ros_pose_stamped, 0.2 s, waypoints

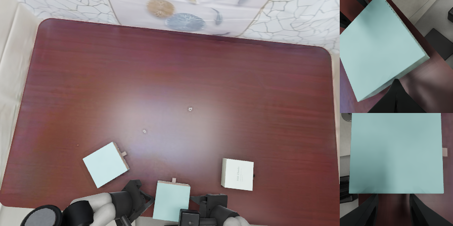R 181 -10 35, 10 51 -85, 98 -19 0, 36. L 205 104 35, -13 -64 -75, -65 63 -42, 0. Camera 347 67 590, 17 -5 -98, -6 -100 4
right_pose: {position: {x: 0.1807, y: -0.0104, z: 0.0346}, orientation: {x: -0.744, y: -0.611, z: -0.208, w: 0.173}}
right_gripper: {position: 0.0357}
left_pose: {position: {x: 0.2045, y: 0.1041, z: 0.0354}, orientation: {x: 0.309, y: -0.884, z: 0.301, w: 0.179}}
left_gripper: {position: 0.0000}

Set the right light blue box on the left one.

right_pose: {position: {x: 0.1847, y: -0.0037, z: 0.0557}, orientation: {x: -0.738, y: -0.612, z: -0.219, w: 0.179}}
right_gripper: {position: 0.0364}
left_pose: {position: {x: 0.2053, y: 0.1015, z: 0.0551}, orientation: {x: 0.306, y: -0.881, z: 0.311, w: 0.183}}
